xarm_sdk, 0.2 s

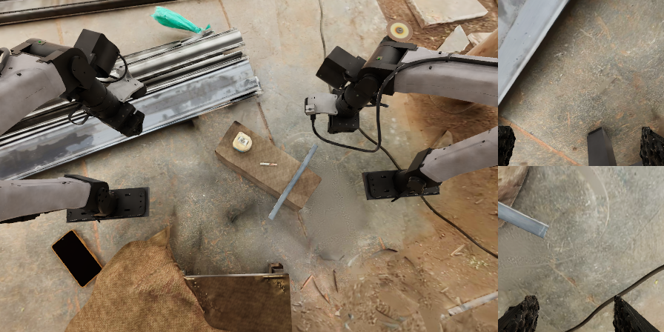R 174 -215 198, 0 0 -100, 99 -16 0, 51. L 197 340 217, -1 -2 -100, -56 -83 2, 84. Camera -88 65 828, 24 -6 -97, -8 -100 4
right.set_servo_cartesian([174.0, -214.7, 198.0, -179.9, 0.3, 80.8])
right.set_gripper_position(460)
left.set_servo_cartesian([197.4, 340.3, 217.4, 178.9, -0.2, -33.9])
left.set_gripper_position(755)

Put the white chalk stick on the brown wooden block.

right.set_servo_cartesian([169.5, -221.9, 207.6, -179.5, 0.3, 81.6])
right.set_gripper_position(466)
left.set_servo_cartesian([197.5, 340.4, 217.3, 178.9, -0.2, -33.9])
left.set_gripper_position(766)
